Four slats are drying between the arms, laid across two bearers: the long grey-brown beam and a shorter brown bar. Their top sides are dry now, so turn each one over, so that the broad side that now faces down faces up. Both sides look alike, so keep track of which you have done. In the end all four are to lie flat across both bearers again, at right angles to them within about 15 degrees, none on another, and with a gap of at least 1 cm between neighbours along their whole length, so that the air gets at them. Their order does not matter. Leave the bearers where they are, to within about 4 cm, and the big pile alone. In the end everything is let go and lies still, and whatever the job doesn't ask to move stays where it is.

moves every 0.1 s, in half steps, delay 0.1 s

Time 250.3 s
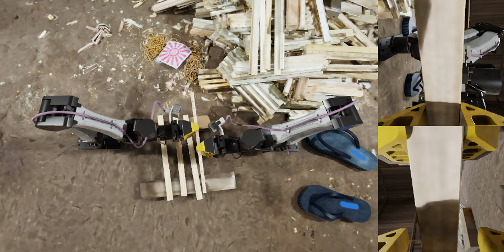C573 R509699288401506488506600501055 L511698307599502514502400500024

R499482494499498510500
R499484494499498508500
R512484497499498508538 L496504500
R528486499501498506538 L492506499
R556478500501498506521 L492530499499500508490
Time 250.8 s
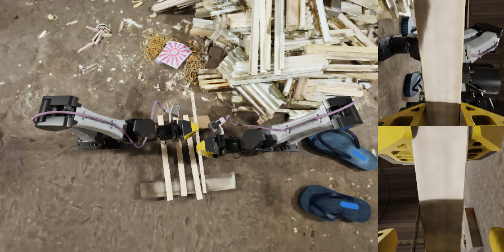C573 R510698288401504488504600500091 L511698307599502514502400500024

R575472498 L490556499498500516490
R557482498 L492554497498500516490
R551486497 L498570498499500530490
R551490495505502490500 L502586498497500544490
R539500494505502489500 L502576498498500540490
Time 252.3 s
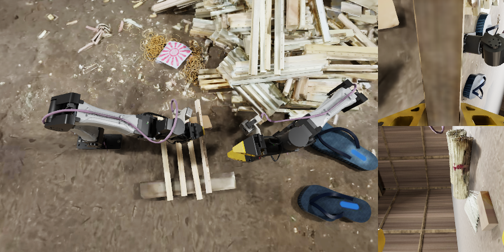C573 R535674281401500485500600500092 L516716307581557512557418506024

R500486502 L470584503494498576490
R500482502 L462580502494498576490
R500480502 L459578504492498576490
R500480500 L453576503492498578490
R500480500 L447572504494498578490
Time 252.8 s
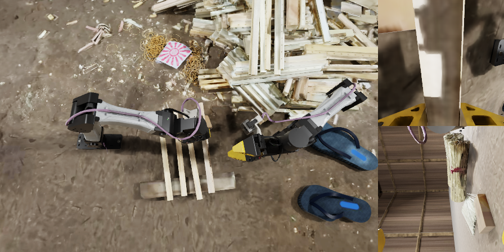C573 R535675282401502487502600501092 L519725307556582509582443509024

R500478500 L439570501494498578490
R500478500 L434566499493498580490
R500478500 L434562501493498580490
R500478500 L436560501493496582490
R500478500 L439560501494496574490
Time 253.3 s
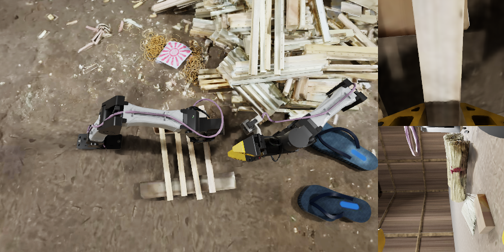C573 R535675282401502487502600501092 L520734307525597505596475511024

R500482500 L445558502495498568490
R500490500 L445550502496498554490
R500496500 L449540503497498542490
L445528502501498532490
R500496498 L453520503501498526490
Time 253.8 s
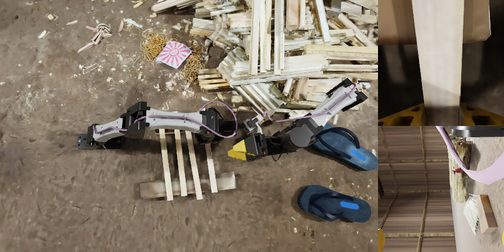C573 R535673282401501487501600501092 L522742307504600502599495512024

R500496498 L457516503501498524490
R500496498 L458516501502498522490
R500496498 L457516503500498522514
R500496500 L457516503502498522513
R500496500 L457516503502498522509
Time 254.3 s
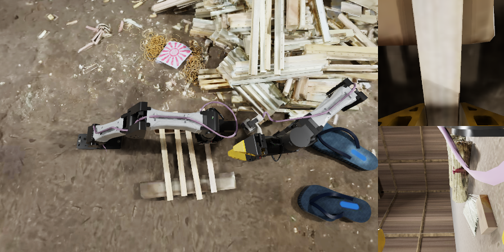C573 R535673282401501487501600501092 L522742307503600502599496512031

R500496500 L455516503502498522500
R500496500 L457516503502498522500
R500496500 L455516503502498522500
R500496500 L459508504502498522500
R500496500 L461500504502498520500
R500496500 L459486504502498520500
R500496500 L453482503501498524500
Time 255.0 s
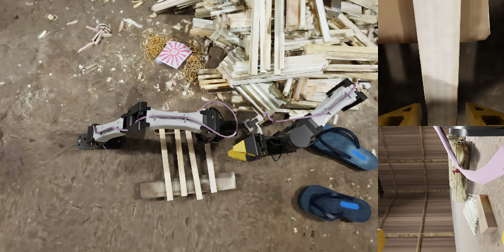C573 R535673282401501487501600501092 L523740307505600502599495512035

R500496500 L451474503501498524500
R500496500 L451470503502498522500
L445460502502498520500
L441444502502496516500
L432428499503496510512
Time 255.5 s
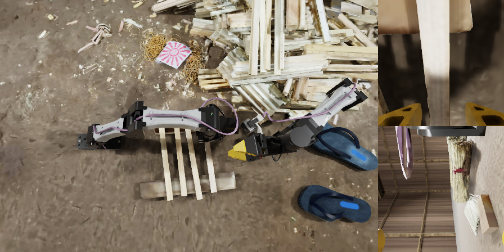C573 R535673282401500487500600501092 L522733307505600502599494512035

L424410498503498506513
L418402497504498504507
L430428498503498506500
L428456498503498512509
L428478498502498518509
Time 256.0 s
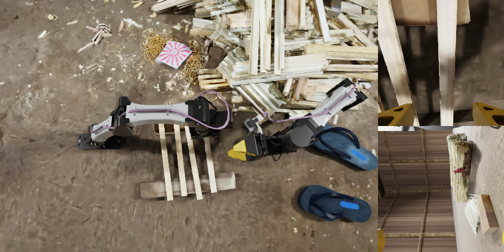C573 R535673282401500487500600501092 L517717307514599502598486513051

L428482496504498519505
L434474497502498514500
L436472497502498514500
L444476498502500514500
L444482498504500515505
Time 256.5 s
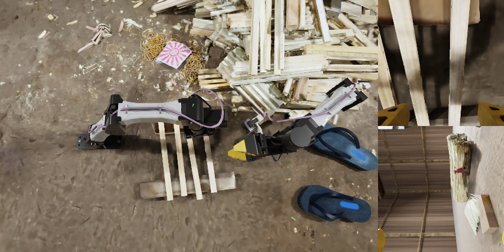C573 R535673282401500487500600501092 L513714307513599502598486514056

L442486496504500517505
L440484495504500517500
L442480496504500515500
L444486498504500515500
L446492500504500517500
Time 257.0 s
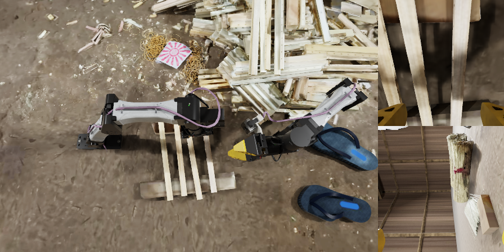C573 R535673282401500487500600501092 L510711306514599502598485514060

L452496501504498517500
L456498499504500517500
L456498499504500517500
L456498499504500517500
L456498501504500517500
L456498499504500517500
L458498501504500515500
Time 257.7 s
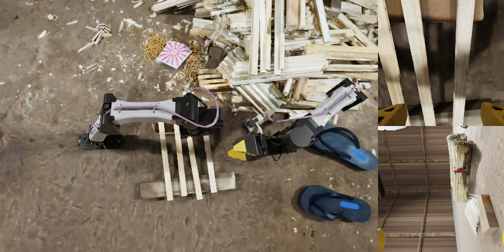C573 R535673282401500487500600501092 L509711306513599502598486513060

L462498502504498515500
L462496502505498513500
L466496502503498512500
L466496502503500512500
L466496502503500512500
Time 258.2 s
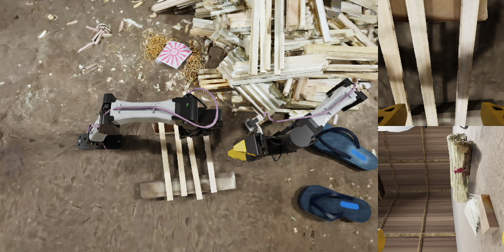C573 R535673282401500487500600501092 L509711306513599502598487514060

L466496502503500512500
L466496502503500512500
L466496502503500512500
L470496503503500510500
L477498504503500508500
L486502502503500506500
L492504501
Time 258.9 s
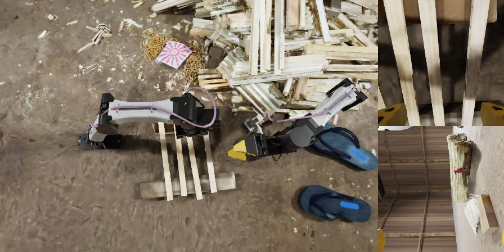C573 R535673282401500487500600501092 L505710306509600503599491514060

L494504501
L496504500
L496504500
L496504500
L496504500
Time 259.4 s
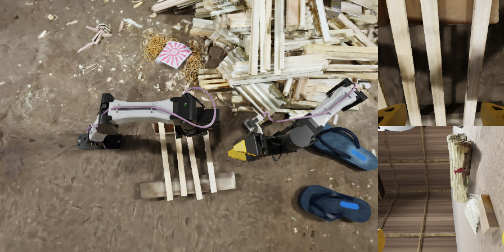C573 R535673282401500487500600501092 L505710306508600503599491514060

L496504500
L496504502
L496504500
L496504502
L496504502
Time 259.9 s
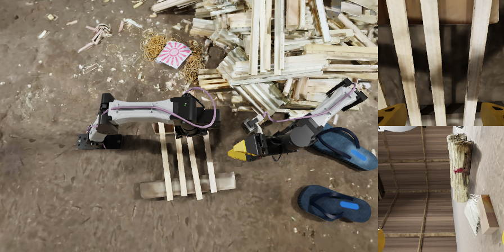C573 R535673282401500487500600501092 L505710306508600503599491513060

L496504500
L496504502
L496504502
L496504502
L496504502
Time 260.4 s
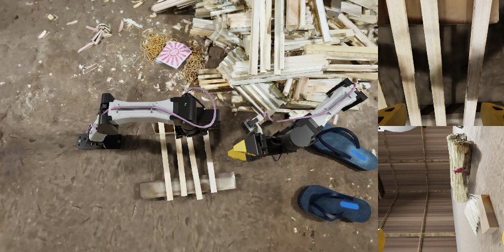C573 R535673282401500487500600501092 L505710306508600503599491513060

done
